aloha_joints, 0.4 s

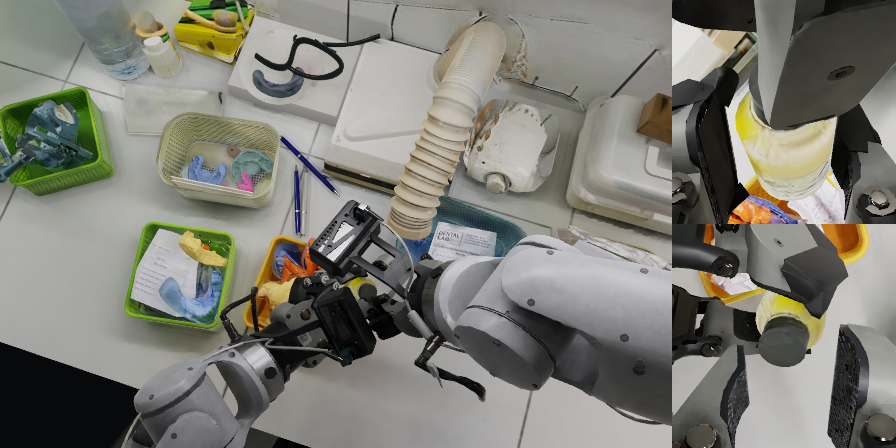R joints 25 -62 -29 -115 18 12 37, 326 33 192, 8 47 -88, 92 -38 -12, 34. L joints 117 -87 -75 -128 123 -29 -10, 334 50 149, 77 -54 -35, -64 -65 -41, 35. Camera 210 48 891, 25 7 -97, 26 -97 0
[2.046, -1.523, -1.304, -2.226, 2.144, -0.500, -0.169, 0.29, 0.439, -1.088, -0.510, -2.008, 0.313, 0.208, 0.646, 0.28]

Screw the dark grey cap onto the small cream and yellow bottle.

[2.046, -1.523, -1.304, -2.226, 2.144, -0.500, -0.169, 0.00, 0.424, -1.102, -0.515, -1.993, 0.309, 0.217, 0.636, 0.29]
